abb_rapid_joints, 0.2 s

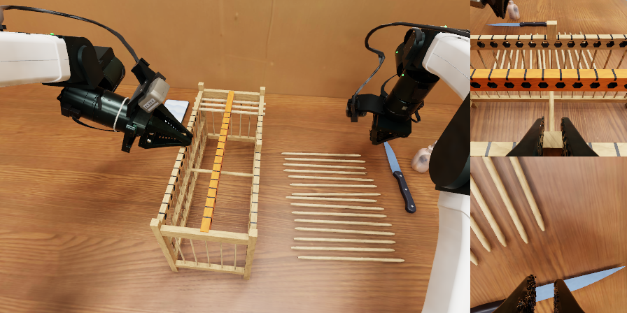R joints -10 140 128 -71 1 -85, 496 -346 80, 13 -3 -99, 95 -27 14, 14. L joints -3 110 83 -62 66 89, 352 79 187, -3 -91 -40, -100 4 0, 12. Camera 23 -31 523, 66 3 -75, 7 -100 2
T_ROB_R: MoveAbsJ [-10.1,139.6,127.7,-70.6,0.6,-84.8], vmax, fine, tool0;
T_ROB_R: g_MoveTo 14.1;
T_ROB_L: MoveAbsJ [-2.7,110.1,83.0,-61.7,66.2,88.8], vmax, fine, tool0;
T_ROB_L: g_MoveTo 12.0;

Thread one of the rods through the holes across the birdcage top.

T_ROB_R: MoveAbsJ [-8.1,142.3,132.4,-72.2,0.5,-97.5], vmax, fine, tool0;
T_ROB_R: g_MoveTo 14.5;
T_ROB_L: MoveAbsJ [-2.7,111.5,83.9,-63.3,65.3,89.9], vmax, fine, tool0;
T_ROB_L: g_MoveTo 0.0;
